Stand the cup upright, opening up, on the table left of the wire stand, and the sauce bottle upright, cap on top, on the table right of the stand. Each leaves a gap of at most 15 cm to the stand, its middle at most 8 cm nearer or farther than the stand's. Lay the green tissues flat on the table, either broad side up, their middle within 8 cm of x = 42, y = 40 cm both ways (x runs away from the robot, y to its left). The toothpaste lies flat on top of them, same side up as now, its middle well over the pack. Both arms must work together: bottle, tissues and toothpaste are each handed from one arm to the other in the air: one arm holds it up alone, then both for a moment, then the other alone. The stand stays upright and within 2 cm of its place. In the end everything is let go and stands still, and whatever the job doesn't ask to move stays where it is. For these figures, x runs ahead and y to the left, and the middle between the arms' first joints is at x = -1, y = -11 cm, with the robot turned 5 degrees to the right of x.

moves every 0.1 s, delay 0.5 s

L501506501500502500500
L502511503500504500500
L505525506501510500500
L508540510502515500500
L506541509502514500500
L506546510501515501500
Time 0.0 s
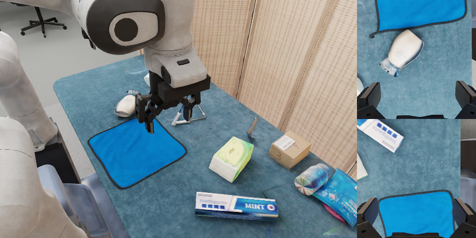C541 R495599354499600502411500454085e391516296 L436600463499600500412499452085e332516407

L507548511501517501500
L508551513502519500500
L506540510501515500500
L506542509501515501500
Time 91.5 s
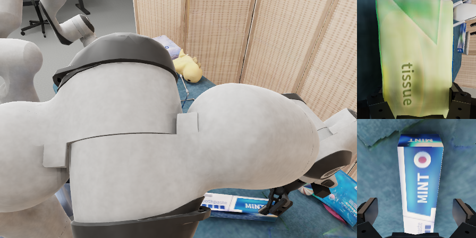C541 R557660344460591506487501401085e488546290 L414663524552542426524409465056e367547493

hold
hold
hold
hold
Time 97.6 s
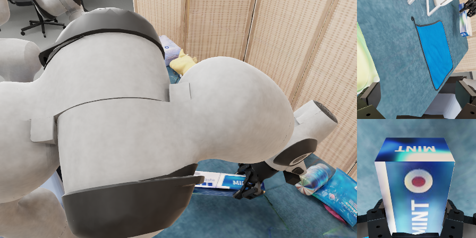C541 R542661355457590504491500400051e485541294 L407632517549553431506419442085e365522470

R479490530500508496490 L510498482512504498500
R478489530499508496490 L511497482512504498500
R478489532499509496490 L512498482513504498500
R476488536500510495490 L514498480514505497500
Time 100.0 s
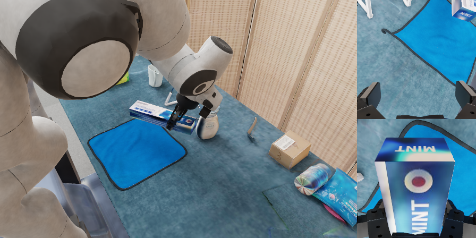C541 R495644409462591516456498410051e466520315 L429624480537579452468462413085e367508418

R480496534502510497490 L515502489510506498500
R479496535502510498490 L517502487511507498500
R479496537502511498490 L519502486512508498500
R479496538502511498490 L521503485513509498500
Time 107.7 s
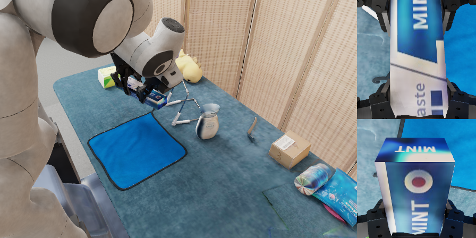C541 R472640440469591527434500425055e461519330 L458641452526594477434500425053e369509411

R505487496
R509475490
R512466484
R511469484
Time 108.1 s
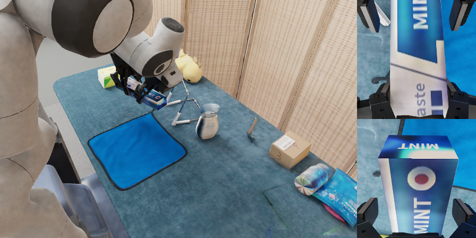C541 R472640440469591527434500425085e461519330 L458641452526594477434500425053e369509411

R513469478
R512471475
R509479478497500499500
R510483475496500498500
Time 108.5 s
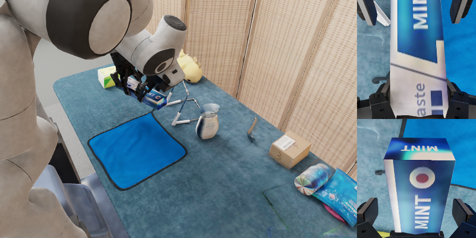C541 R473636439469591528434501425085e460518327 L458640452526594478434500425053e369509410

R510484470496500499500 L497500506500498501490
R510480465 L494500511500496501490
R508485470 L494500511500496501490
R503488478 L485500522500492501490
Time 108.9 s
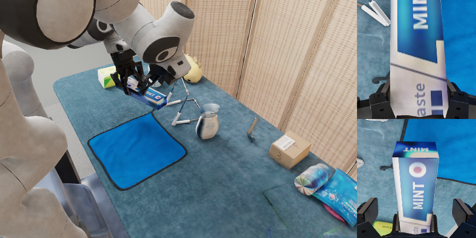C541 R477626435468590530434501425085e452513322 L458640452526594478434500425053e369509410

R497491485500501503500 L478500531501488502490
R493496489499501503500 L476500532501487502490
R491500492498501502500 L472500536501486503490
R491502494498502502500 L469500538501485503490
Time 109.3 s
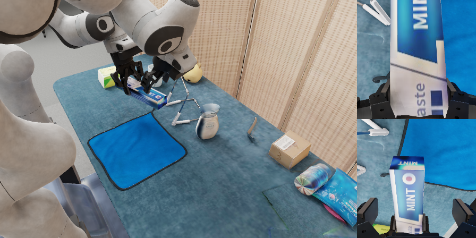C541 R482620427471592527435502424085e446511318 L458640453526594478435500424053e369509410

R491504495498502502500 L467500541501484503490
R492504495497502502500 L471501534501487503490
R493504495497502502500 L471501534501487504490
R494503496 L470502535501486504490
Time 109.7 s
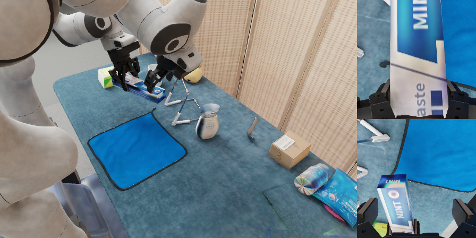C541 R484616423470591528435503424085e448512311 L454640460528594481443500418053e369509410

R496502498 L468501539501485504490
R498501499 L472502532501488503490
L471502533500488503490
L470503534500486503490
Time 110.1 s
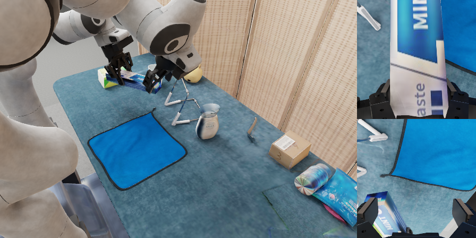C541 R483616422470591528435502424085e448512309 L447640471530594486456500410053e369509410

L468504539500485503490
L473505532500488503490
L473507533499487502490
L473509534499486502490
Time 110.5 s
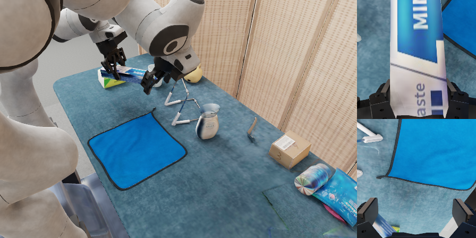C541 R482617422469591527434500425085e448512309 L440640481531595491469501405053e369509411

L470510539498485502490
L475510533498488502490
L476511536498488501490
L478512538498487500490
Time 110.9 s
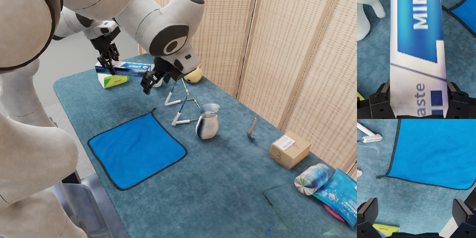C541 R482617421469591527434499425085e448512309 L432639491532595496483502401053e369509413

L476513543498485500490
L480513536498488500490
L480517537497488500490
L480520538497488499490
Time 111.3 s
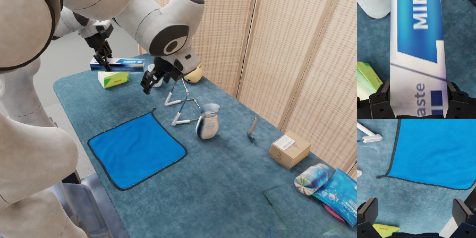C541 R482617421469591527434499425085e448512309 L424640500532595501498502400053e370508417

L479522539498487499490
L484519532498490499490
L488523526498492499490
L492524522498493498490
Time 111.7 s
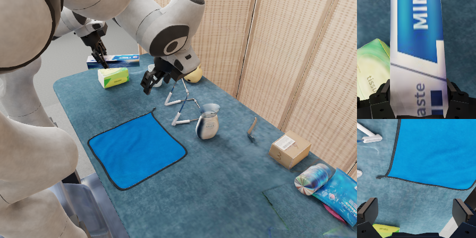C541 R482617421469591526434499425085e448512309 L418642510532594506511503401053e371508424

L493524520498494498490
L493523518498496499490
L494522515
L496520513
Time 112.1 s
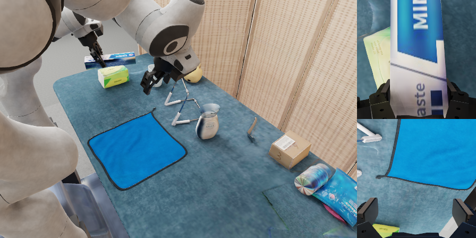C541 R482617421469591526434499425085e449512309 L411646519532594510523502403053e371509433

L498519510
L499518509
L499516508
L499515507
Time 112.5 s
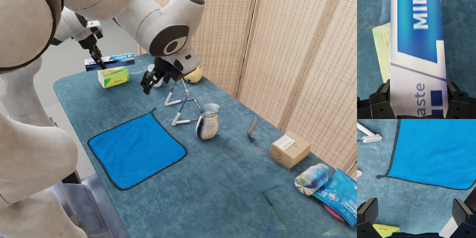C541 R482617422469591526434499425085e449512309 L410651522532594511529501404053e371510440

L500514507
L500512507
L500510506
L501508506
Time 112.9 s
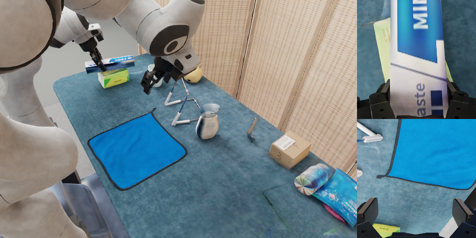C541 R482617422469591527434499425085e449512309 L409654523532594510530500405053e372511445

L501507506
L500506506
L500506506
L500506505
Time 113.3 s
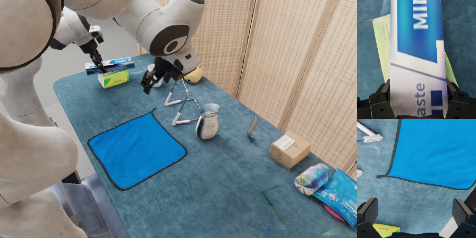C541 R482617422469591527434499425085e449512309 L409657524532594510530500405053e372512447

L500505504
L499503502
L499502501
hold
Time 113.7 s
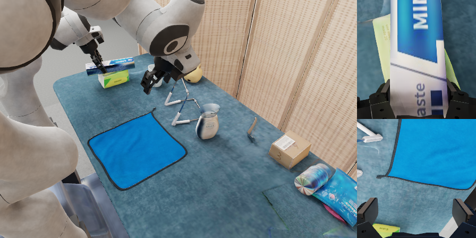C541 R482617422469591527434499425085e449512309 L409657524532594510530500405053e372512449

hold
hold
hold
L499500499500499500532
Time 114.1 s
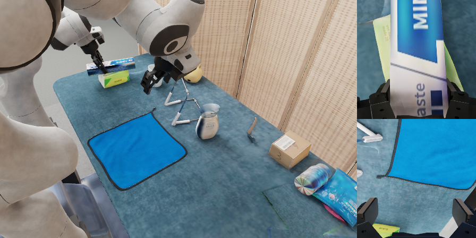C541 R482617422469591527434499425085e449512309 L409658525533594510529500404053e372513450

L499499499500499500532
L499499499500500500532
L500499498500500500525
L500496497500500500516
L499493497500500500507
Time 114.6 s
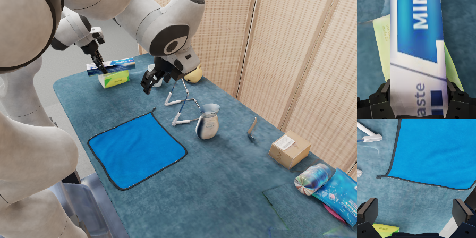C541 R482617422469591527434499425085e449512309 L409659525533594510529500404053e372513451

L496482496
L493471495
L491455493
L488443489
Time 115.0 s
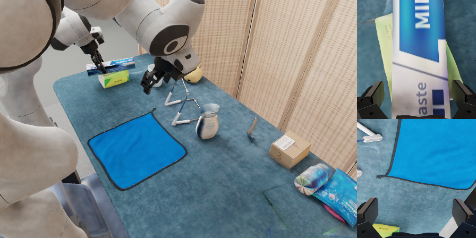C541 R482617422469591527434499425085e449512309 L409658526532594510530500405081e372513451

L488441486
L489443484
L491459482
L493473482
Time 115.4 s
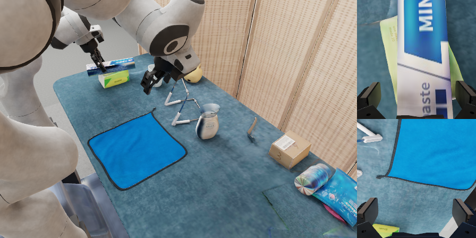C541 R482617422469591526434499425085e448512309 L408656527532594512530501405085e372512448

L493487482497500502500
L493495483496500502500
L494498485496500502500
L494499486497500501500
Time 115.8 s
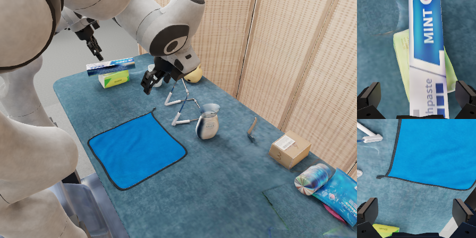C541 R482617422469591526434499425085e448512309 L407640529534593512530502405085e370509435

L494498487497500501500
L495498488497500501500
L495497490
L497497493
